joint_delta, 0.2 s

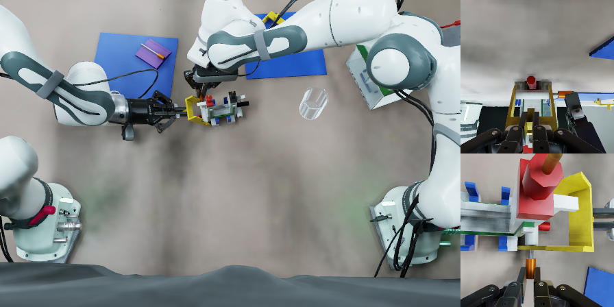R joints 26 57 35 -83 -8 130 -142, 365 89 39, -32 21 -92, -19 94 28, 12. L joints 34 41 -62 -152 -135 147 23, 284 142 72, 18 -89 -42, 98 20 1, 10. Camera -172 1 1146, 29 0 -96, 1 -100 1

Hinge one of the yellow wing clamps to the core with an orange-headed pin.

R495486505471502515506488 L500500500500500500500490
